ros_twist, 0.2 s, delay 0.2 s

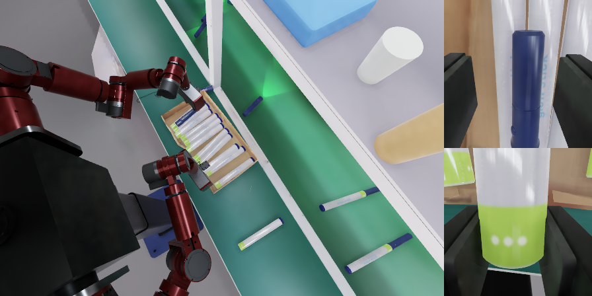R 352 0 85, 9 1 -100, 15 -99 0, 25. L 468 294 91, 7 2 -100, 24 -97 0, 39. Camera 344 -169 940, 16 25 -96, 87 -49 2

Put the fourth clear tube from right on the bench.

right_twist: {linear: {x: -0.008, y: -0.032, z: 0.044}, angular: {x: 0.01, y: 0.02, z: 0.01}}
right_gripper: {position: 0.016}
left_twist: {linear: {x: 0.000, y: 0.000, z: 0.000}, angular: {x: 0.00, y: 0.00, z: 0.00}}
left_gripper: {position: 0.038}
